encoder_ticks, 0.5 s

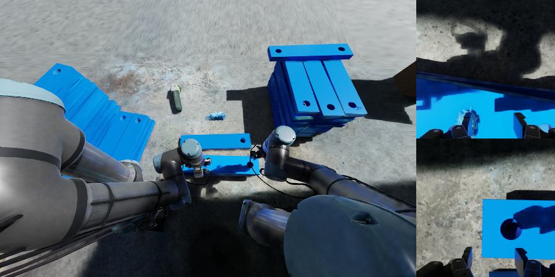R joints 78 -89 149 -150 -90 -16, 322 -240 192, 0 0 -100, -7 100 0, 56. L joints 27 -82 151 -159 -90 -77, 255 96 161, 0 -1 -100, -25 97 -1, 55. Camera 84 -10 968, 40 9 -91, 10 -99 -5
2934,1033,3745,342,1021,1863,56,2358,1118,3763,237,1021,1173,55

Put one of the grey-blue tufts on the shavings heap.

2934,1033,3745,342,1021,1863,56,2382,1175,3680,263,1021,1156,56
